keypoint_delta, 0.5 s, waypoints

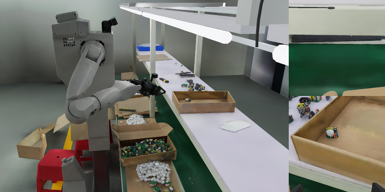R 116 551 1612, 84 32 43, 46 0 -89, 62. L 57 726 2088, 93 34 15, 16 0 -99, 89. Camera 1115, 0 34 94, 100 0 0

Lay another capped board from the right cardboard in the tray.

R562607413531535442467563418 L500500500499500505501500496
